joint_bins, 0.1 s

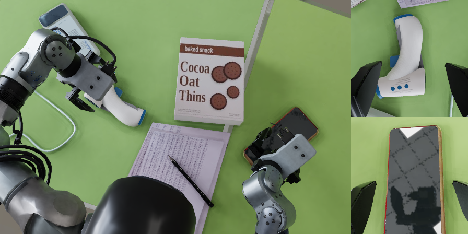R joints -16 -13 -5 -27 73 52 -65, 281 -184 44, 64 -20 -74, -47 -87 -17, 81. L joints -56 79 -50 15 -24 -12 -84, 242 204 90, -15 -50 -85, -96 27 1, 70. Camera 118 -6 966, 15 6 -99, 36 -93 0

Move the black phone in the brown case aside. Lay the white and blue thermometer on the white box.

128 129 131 137 118 121 138 255 129 121 125 129 132 128 133 217
